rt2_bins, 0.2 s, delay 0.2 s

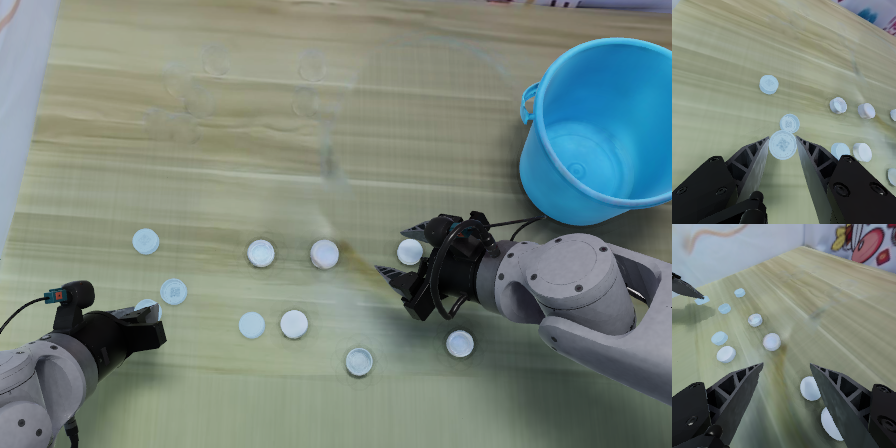R 335 -58 78, 35 62 -70, 79 -60 -13, 54. L 261 245 52, 49 -21 -84, 6 -96 28, 31. Camera 139 17 862, 28 0 -96, 1 -100 1

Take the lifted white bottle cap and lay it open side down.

0 123 131 138 144 122 130 77 128 107 137 107 135 130 255
